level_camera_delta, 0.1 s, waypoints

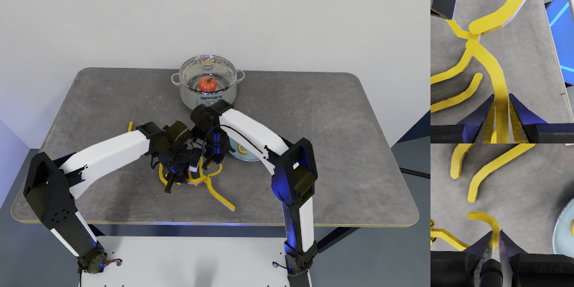R 21 743 445, 2 100 -2, 51 0 86, 5. L -84 748 378, 28 96 -6, -26 1 -97, 12. Camera 852, 1 82 57, 100 -2 0

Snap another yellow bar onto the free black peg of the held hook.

R500500499500500499495 L504500502501501498488
